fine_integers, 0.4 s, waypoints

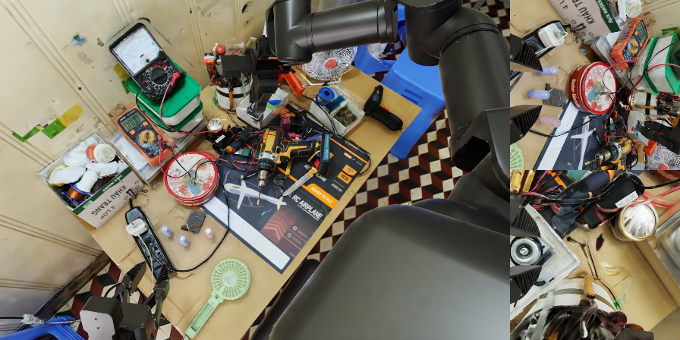R 488 -407 78, 14 16 -98, 75 -66 0, 31. L 367 112 178, 41 -70 -58, -87 -50 0, 38. Camera 160 28 856, 24 -31 -92, -80 -60 0
48826,-40710,7841,-27712,-12552,-2899,3094,36702,11167,17812,21206,-12249,10955,3754

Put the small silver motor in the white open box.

48926,-40762,6829,-27723,-12530,-2906,1240,36683,11152,17811,21198,-12246,10940,3800
